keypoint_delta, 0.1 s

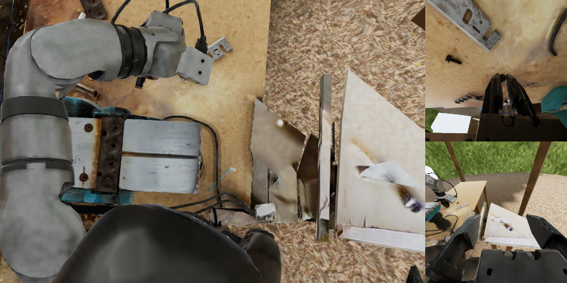R 281 530 -76, 4 26 96, 100 4 -5, 80. L -108 731 244, -22 97 3, -21 -2 -98, 11. Camera 761, 0 99 16, 100 0 0

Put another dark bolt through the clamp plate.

R500500500 L482465509545504490542506468
